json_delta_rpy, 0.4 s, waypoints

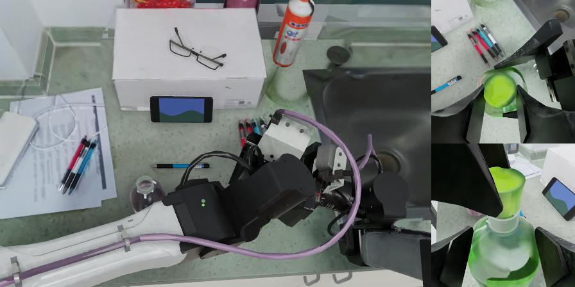R 265 -149 163, 30 95 4, 95 -30 0, 78. L 263 -140 226, 76 -43 -49, -49 -87 1, 37. Camera 3 0 805, 47 -8 -88, -4 -100 7

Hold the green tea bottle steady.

{"right": {"position": {"x": -7.7, "y": 0.4, "z": -19.6}, "rotation": {"roll": -0.1, "pitch": 6.5, "yaw": 0.4}, "grip": 0.76}, "left": {"position": {"x": -0.3, "y": -1.8, "z": -24.6}, "rotation": {"roll": 0.7, "pitch": 0.3, "yaw": -0.3}, "grip": 0.00}}
